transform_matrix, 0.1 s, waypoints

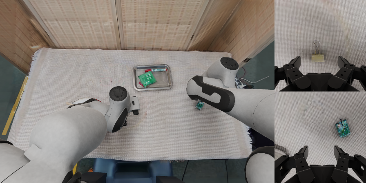R 550 -342 96, 1 4 -100, -85 -52 -2, 56. L 418 63 38, -2 1 -100, -98 -22 1, 82. Camera 219 -14 889, 38 1 -92, 5 -100 2
right matrix: 0.520 -0.854 0.005 0.550 -0.854 -0.519 0.036 -0.342 -0.028 -0.023 -0.999 0.096; gripper: 0.056
left matrix: 0.216 -0.976 -0.015 0.418 -0.976 -0.216 0.009 0.063 -0.013 0.013 -1.000 0.038; gripper: 0.082

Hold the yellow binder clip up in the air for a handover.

right matrix: 0.657 -0.754 0.010 0.521 -0.754 -0.657 0.010 -0.381 -0.001 -0.014 -1.000 0.093; gripper: 0.062
left matrix: 0.239 -0.971 -0.010 0.421 -0.971 -0.239 0.004 0.068 -0.006 0.009 -1.000 0.021
